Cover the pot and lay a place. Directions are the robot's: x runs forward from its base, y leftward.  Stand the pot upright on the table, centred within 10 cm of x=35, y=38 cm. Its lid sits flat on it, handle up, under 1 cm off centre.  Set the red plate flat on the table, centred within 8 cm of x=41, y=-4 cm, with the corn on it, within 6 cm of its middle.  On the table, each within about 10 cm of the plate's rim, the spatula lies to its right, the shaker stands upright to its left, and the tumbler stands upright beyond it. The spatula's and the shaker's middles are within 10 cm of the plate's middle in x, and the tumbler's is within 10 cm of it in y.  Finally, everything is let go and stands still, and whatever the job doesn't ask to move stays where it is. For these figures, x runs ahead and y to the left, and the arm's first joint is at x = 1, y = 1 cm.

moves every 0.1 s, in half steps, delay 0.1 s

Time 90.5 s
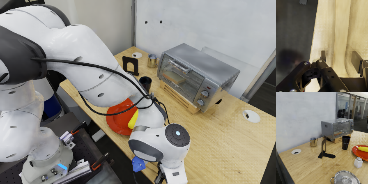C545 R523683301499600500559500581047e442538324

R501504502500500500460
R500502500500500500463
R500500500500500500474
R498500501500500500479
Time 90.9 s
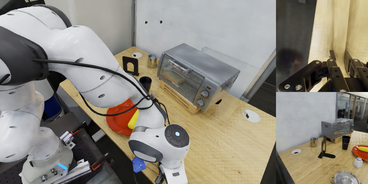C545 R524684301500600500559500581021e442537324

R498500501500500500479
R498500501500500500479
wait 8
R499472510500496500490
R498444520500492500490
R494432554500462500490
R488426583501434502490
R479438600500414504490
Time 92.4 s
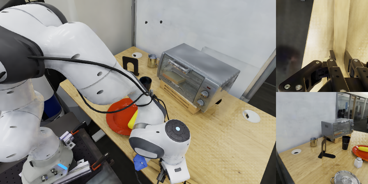C545 R525680305501600500550500586021e440536324

R471454602500406504490
R469470594498402504490
R467480588498400504490
R470486584498398504490
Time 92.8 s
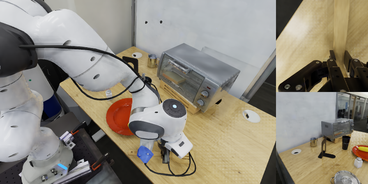C545 R524675323501600501499499600021e435534326

R472488583498398504490
R475494586497404502490
R476500587497408502490
R480508574497432502490
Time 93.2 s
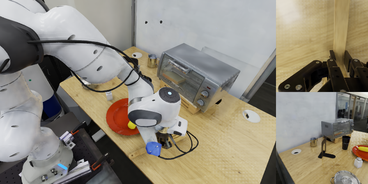C545 R522676337500600501451499587021e434534329

R485516559496454500490
R492526534496474500490
R497532515496486500490
R499532503496492500490
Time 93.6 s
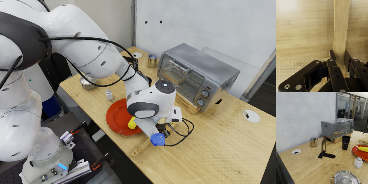C545 R520679346499600502436498577021e435534331

R502528496497496499490
R504520495
R505514497
R506506499
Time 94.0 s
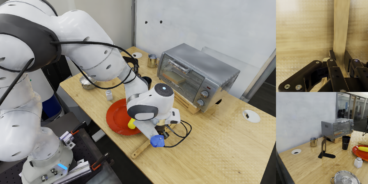C545 R519684346499600501435499576021e438536332

R506500499
R506500499
R506500499
R506500499
R504500500
R503500498
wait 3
R503500498497500499519
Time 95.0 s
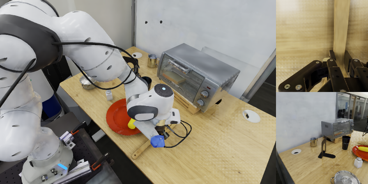C545 R520684346499600501435499576021e439536332

R502498499497500499519
R502498499497500499519
R501498497498500501512
R499474498
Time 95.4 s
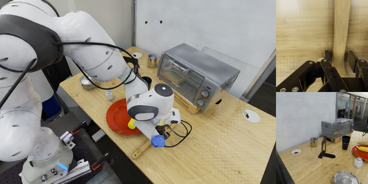C545 R520684346500600500434500575040e438536332

R499448498
R489404493498502501519
R475364489499502503519
R459340480501504502527
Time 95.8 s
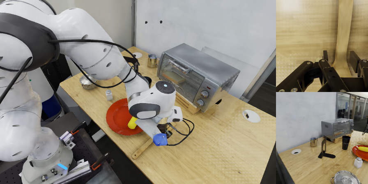C545 R522677345501600499433501575053e434534331

R446332474502504503517
R441360474502504503508
R439392477
R445438485
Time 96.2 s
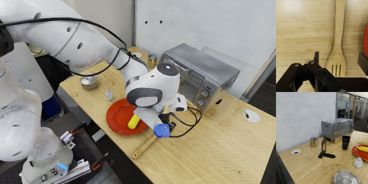C545 R520655342501600500434501575070e420529326

R455470489
R461490492
R467496494
R471494494
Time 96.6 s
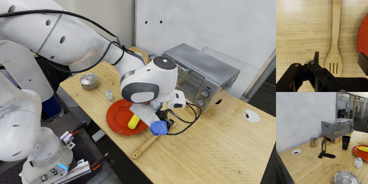C545 R518652342501600500434501575070e415527324

R474492494
R477490497
R484490496
R489492497
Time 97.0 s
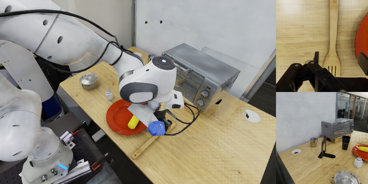C545 R515652341499600500435500576070e413527323

R495496499
hold
R503504501
R504504502
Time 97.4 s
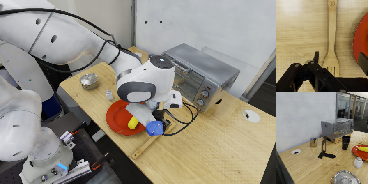C545 R514651341499600500435500576070e412527323

R504504502
R504504502
R505504501
R504504500
